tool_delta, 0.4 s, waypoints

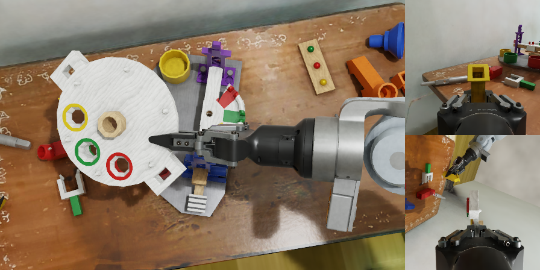R -68 591 133, -97 21 11, -24 -90 -37, 8. L -381 838 86, 48 24 84, 87 1 -50, 25. Camera 864, -2 97 23, 100 2 0

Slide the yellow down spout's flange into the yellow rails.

R500500500500500500492 L511500497500500500475
